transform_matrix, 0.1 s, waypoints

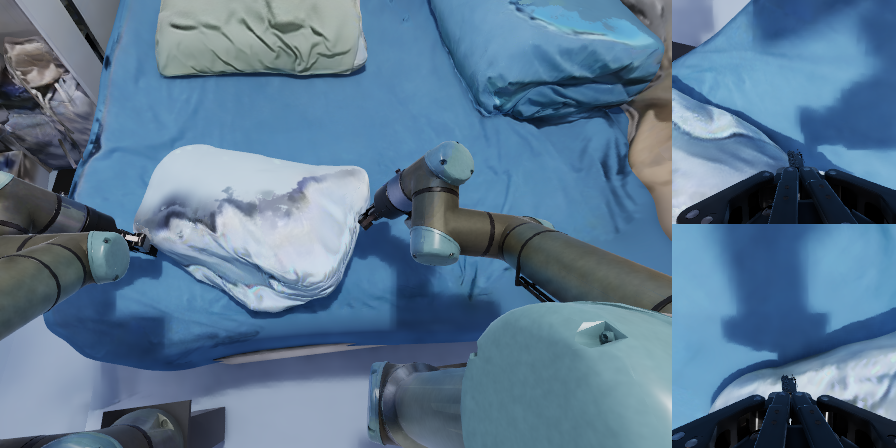R 427 -177 63, 17 32 -93, -67 73 13, 0. L 393 316 55, 2 -39 -92, 25 89 -38, 0. Camera 84 -18 759, 43 -12 -89, -12 -99 7
right matrix: -0.725 -0.667 0.171 0.427 -0.601 0.734 0.315 -0.177 -0.336 0.126 -0.933 0.063; gripper: 0.000
left matrix: -0.969 0.245 0.020 0.393 0.218 0.893 -0.394 0.316 -0.114 -0.377 -0.919 0.055; gripper: 0.000

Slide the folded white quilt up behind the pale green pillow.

right matrix: -0.746 -0.635 0.200 0.431 -0.568 0.764 0.306 -0.176 -0.347 0.115 -0.931 0.062
left matrix: -0.966 0.256 0.025 0.434 0.227 0.894 -0.387 0.318 -0.122 -0.368 -0.922 0.054
